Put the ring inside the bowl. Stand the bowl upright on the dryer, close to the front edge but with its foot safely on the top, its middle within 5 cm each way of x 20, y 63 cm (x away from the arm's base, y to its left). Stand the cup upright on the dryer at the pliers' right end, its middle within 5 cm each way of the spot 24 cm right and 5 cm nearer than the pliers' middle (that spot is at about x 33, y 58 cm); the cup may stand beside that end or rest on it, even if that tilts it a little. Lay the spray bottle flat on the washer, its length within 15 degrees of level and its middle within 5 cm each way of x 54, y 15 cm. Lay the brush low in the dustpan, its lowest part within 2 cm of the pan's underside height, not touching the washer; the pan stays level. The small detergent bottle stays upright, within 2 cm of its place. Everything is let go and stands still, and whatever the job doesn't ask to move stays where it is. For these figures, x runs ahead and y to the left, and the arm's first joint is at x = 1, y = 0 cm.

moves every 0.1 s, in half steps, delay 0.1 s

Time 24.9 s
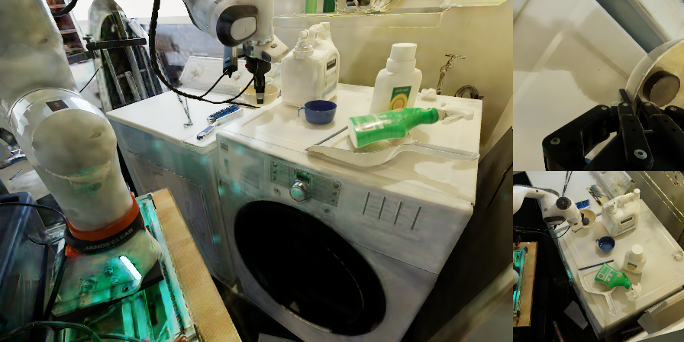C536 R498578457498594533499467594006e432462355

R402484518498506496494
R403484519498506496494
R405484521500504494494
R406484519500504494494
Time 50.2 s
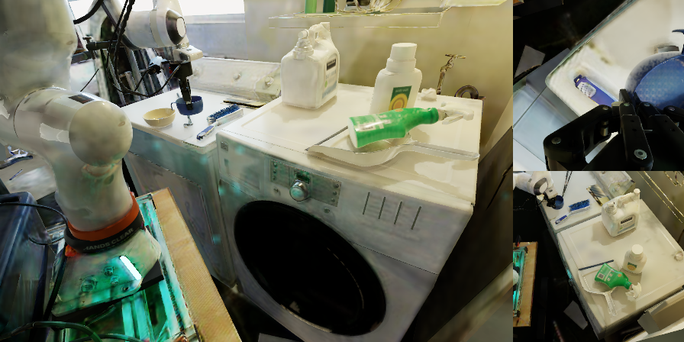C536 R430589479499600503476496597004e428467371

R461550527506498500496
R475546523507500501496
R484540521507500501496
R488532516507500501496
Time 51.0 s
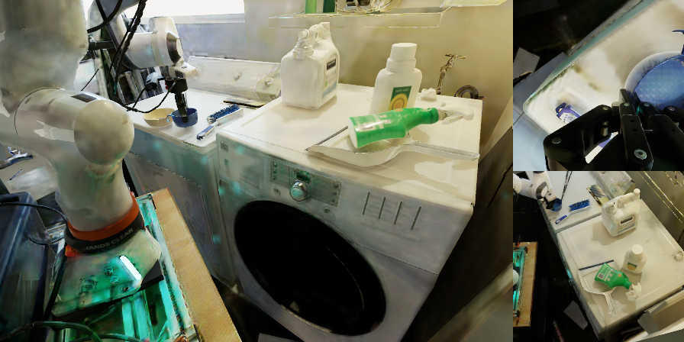C536 R423602481499600503474496596004e430472380

R494512513
R495514512
R495510512
R497506513
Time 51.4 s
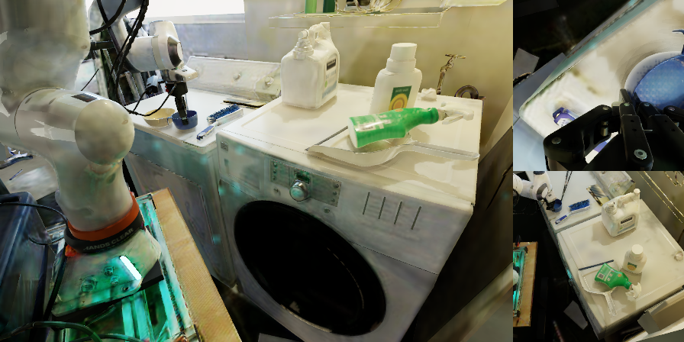C536 R422604482499600504474496596004e430473381

R498502511
R498500509
R498500509
R498500509
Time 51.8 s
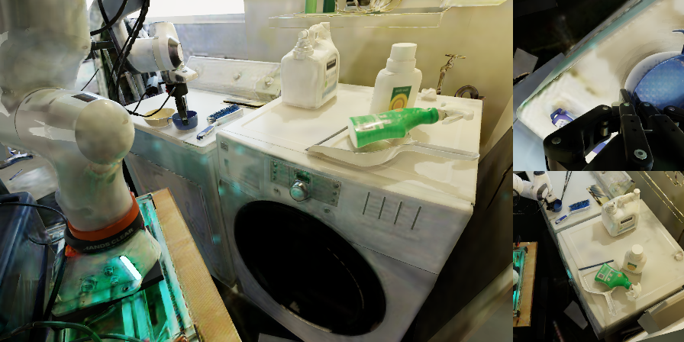C536 R422605482499600504474496596004e431473382

R498500506
hold
hold
R500498497
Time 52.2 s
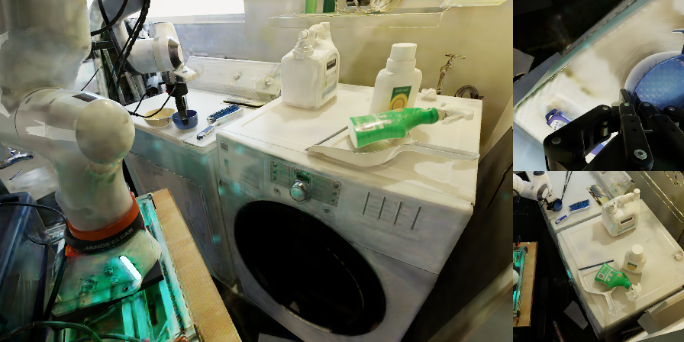C536 R422605484498600506474494596004e431473382

R500498494
R500498494
R500498494
R500498494
R501498496
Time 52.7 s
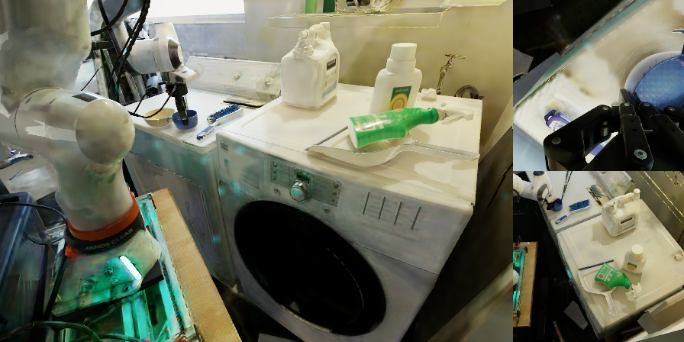C536 R422605484498600506474493596004e431473382

R501498496
R501496496
R501496496
R501496496
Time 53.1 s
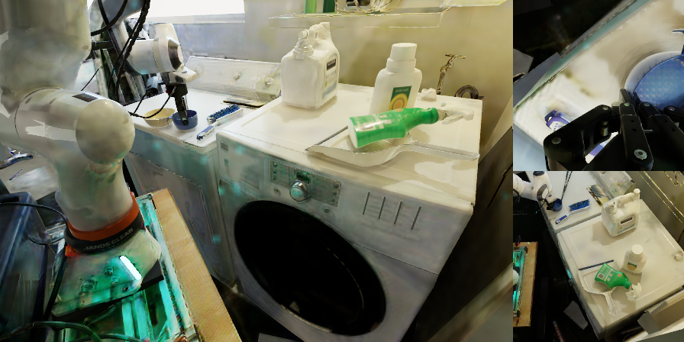C536 R422605484498600506474493596004e430473382

R501496496
R501496498
hold
hold
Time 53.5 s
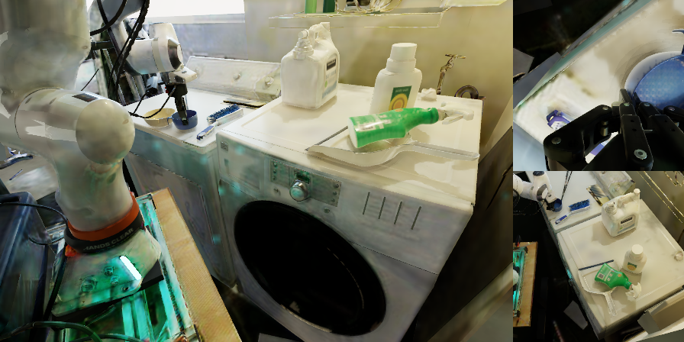C536 R422605483499600506474493596004e430473382

hold
hold
R500500500500500500531
R500500500499500502531
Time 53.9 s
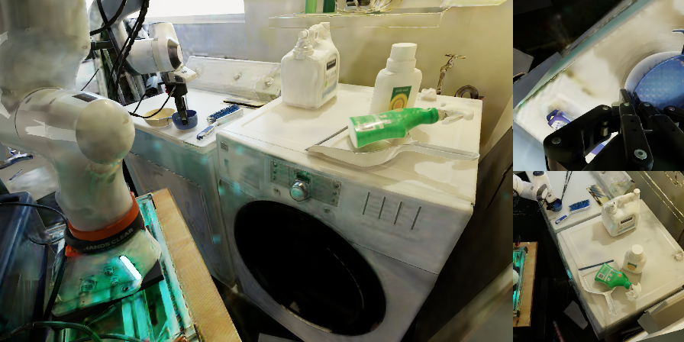C536 R422605483499600506474493596004e430473382

R500500500499500502530
R500500500499500502520
R500500500499500502511
hold
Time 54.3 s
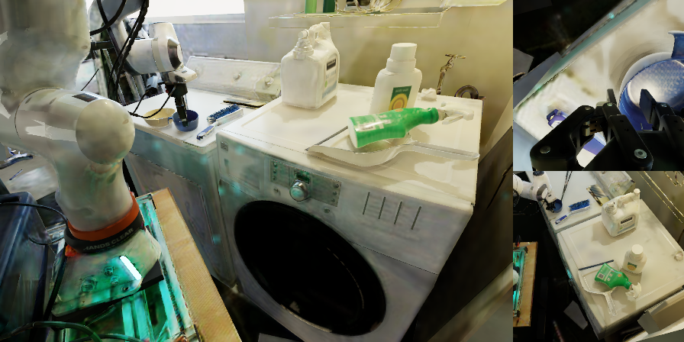C536 R422605483499600506474493596033e430473382

hold
hold
hold
hold
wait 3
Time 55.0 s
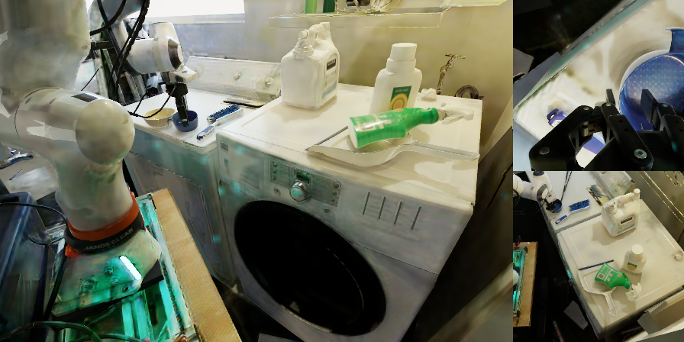C536 R422605483499600506475493597035e430473382

R497472500
R499444502
R503416500
R510400495
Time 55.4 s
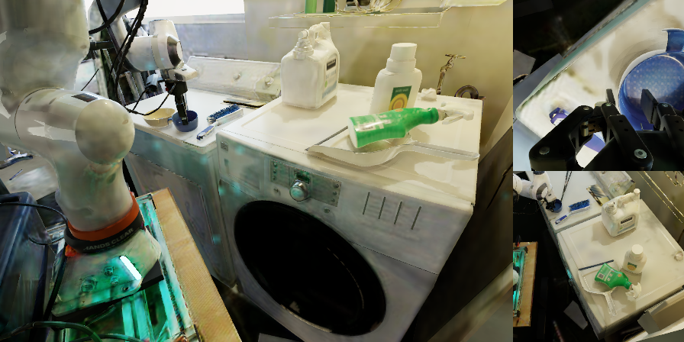C536 R422602483498600506476494597035e430472380

R531410482501500496500
R550426470501504496500
R568452459500508494500
R580472448500510494500
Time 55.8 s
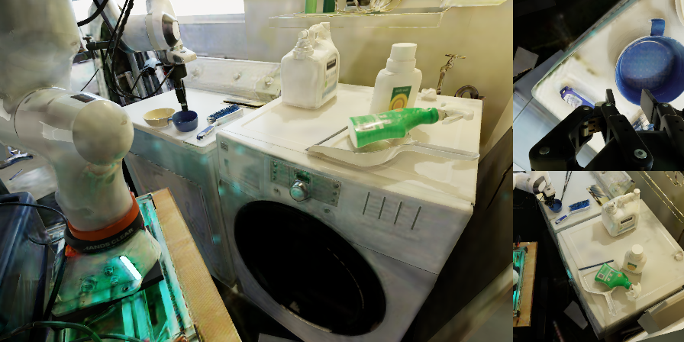C536 R426588482499600506477494597035e428467372

R585484442500510494500
R587486440501510496500
R584484441501510496505
R583482442502510494505
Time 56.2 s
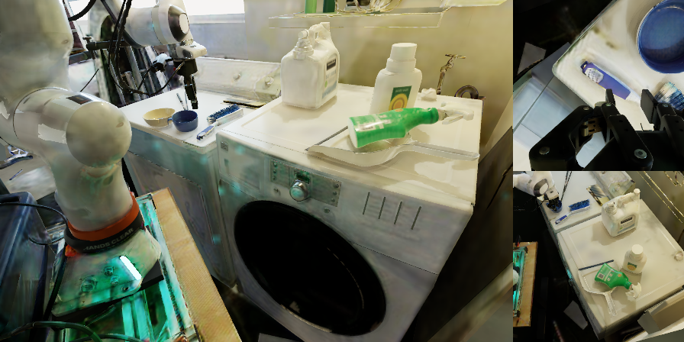C536 R439585475502600505484495599035e427465366

R583480442502508494505
R583480442502508494500
R581480444502508494500
R581480444502510494500
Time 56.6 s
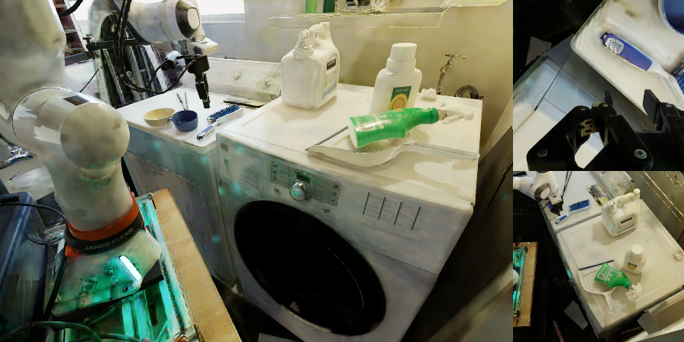C536 R452582468505600505490495599040e427463361

R581482444501510493500
R581482444501510493500
R581482444501508493500
R583482445501508493500
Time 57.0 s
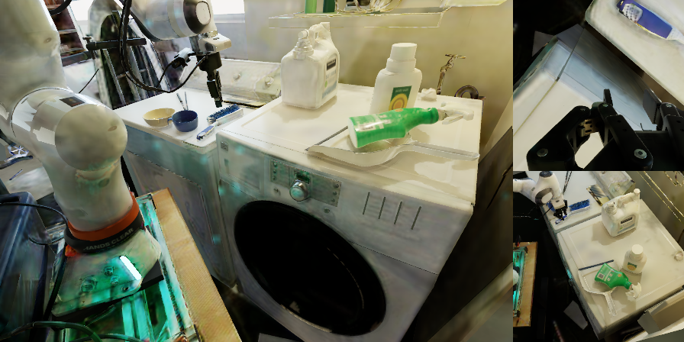C536 R465579461507600505497495600040e426461356

R584482443501508493505
R584482443499508492505
R584482443499508492505
R586482445499508492500
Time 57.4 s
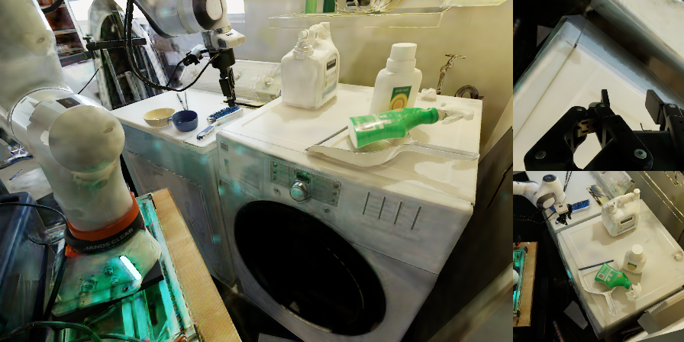C536 R477576454509599505503494600045e426461352

R587482443498508490500
R590482443498508490500
R588482444498508490500
R588482444498506490500
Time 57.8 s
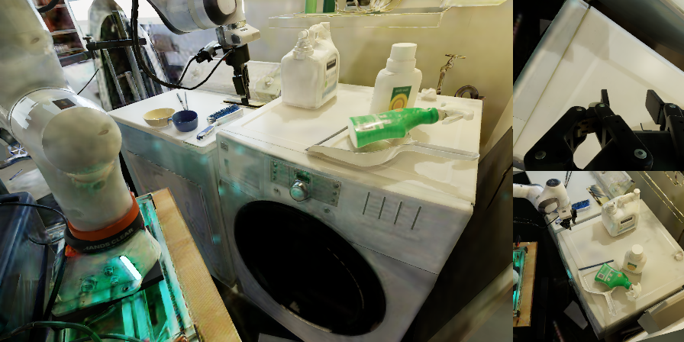C536 R490574447511599505510494599046e426460350

R588482444498506490500
R589480447498506490500
R590480449498508490505
R593480451496508489505
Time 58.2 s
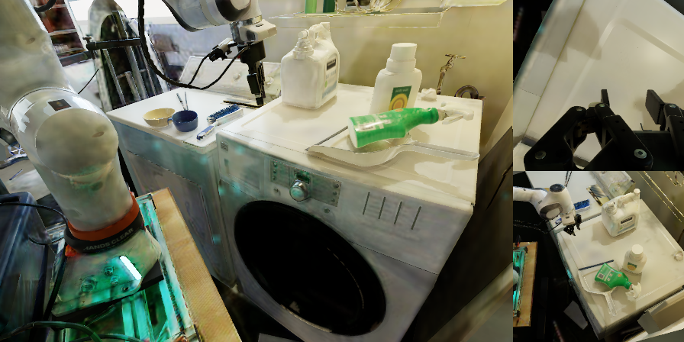C536 R502571439514599504516493598046e427460348

R593478454496508489505
R595478455496506489500
R596478457497506492500
R598480455497508492500
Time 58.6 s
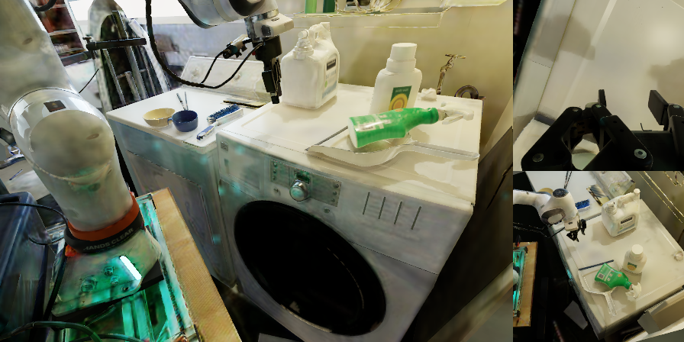C536 R514568431517598504522492597051e428460347

R599482457497508492500
R601486458494508492500
R602490459494508492500
R604490460494508492500
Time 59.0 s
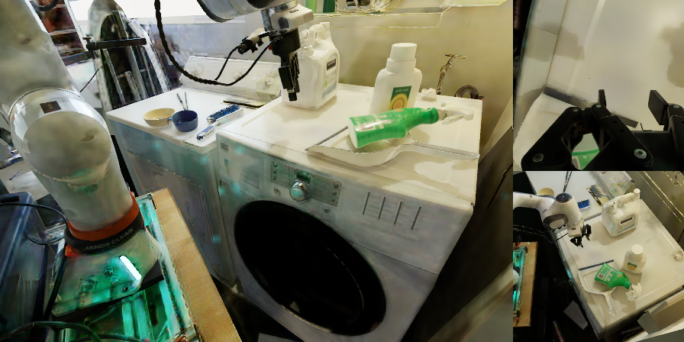C536 R527564424520598503528491595051e429460346

R606492460494506492505
R606490460494506492505
R606490460494508492505
R605490459494508492500
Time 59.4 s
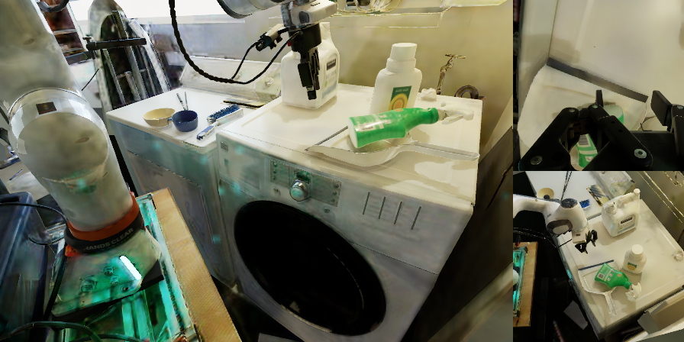C536 R539561417523597502534490594057e433461347

R606492460492508493500
R608492459492508493500
R611494461492508493500
R612496463492508493500
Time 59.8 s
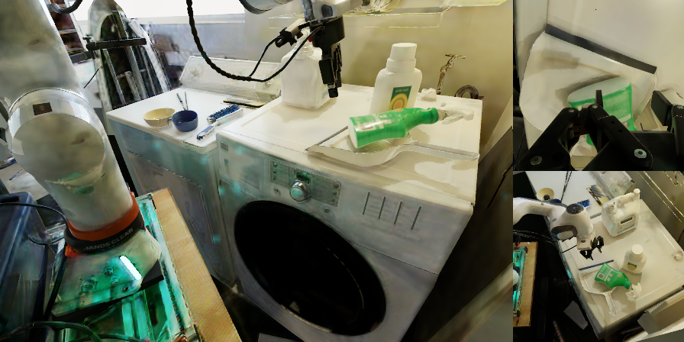C536 R552559410525597501540489591057e438462349

R614498464492508493500
R614500467492508493500
R616502468494504495500
R616504471493500496500
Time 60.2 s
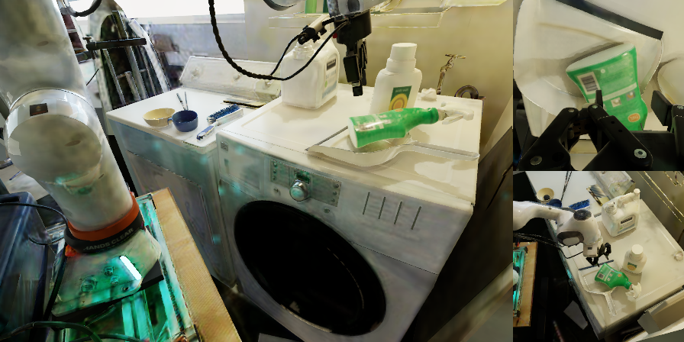C536 R565557404528596499545488589057e444464351

R616506474494498498500
R618508478
R616512482
R611514485
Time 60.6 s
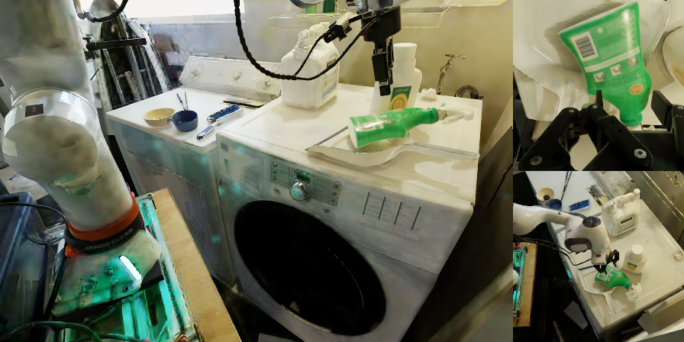C536 R579556398529596497546489588057e452467354

R592514492
R581516496
R571514498
R562512499
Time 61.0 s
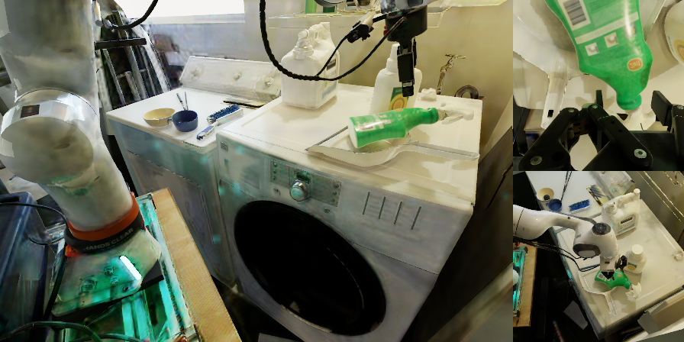C536 R590556396529596497546489588057e460472357

R558512498
R551512497
R547514498
R537514500
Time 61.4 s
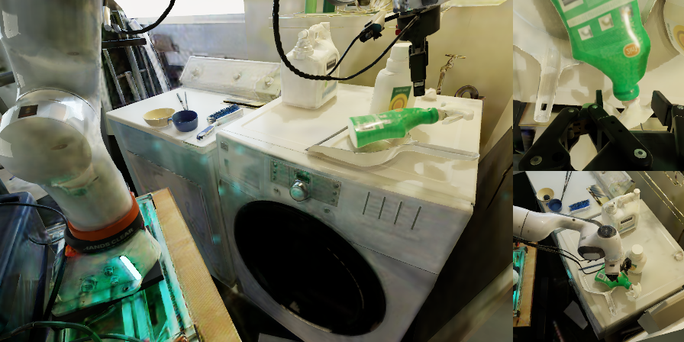C536 R596556395529596497546489588057e464475358

R535514499
R534514498
R537512498
R534512498
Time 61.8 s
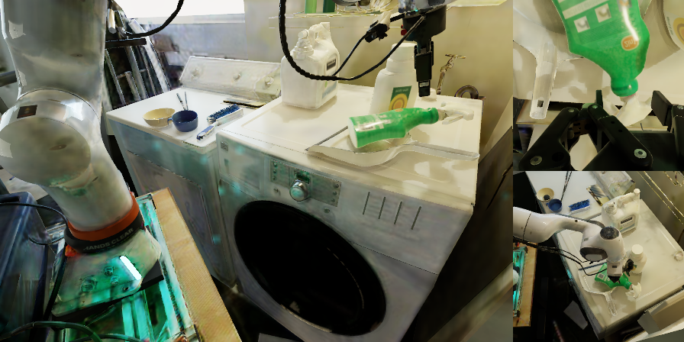C536 R598556395529596497546489588057e466476359

R528514498
R524514500
R520514502
R518512500
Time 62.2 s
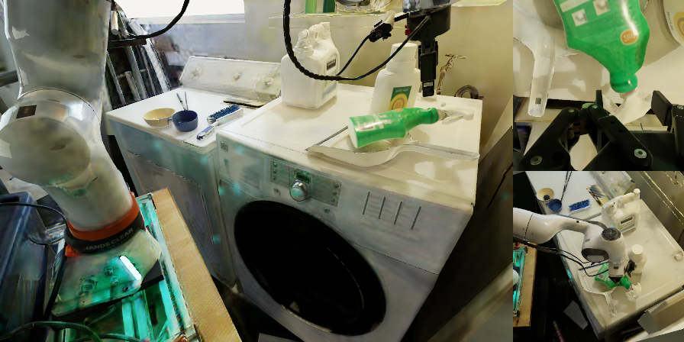C536 R600556394529596497546489588057e468478359

R518512500
R516512500
R511510499
R506504500
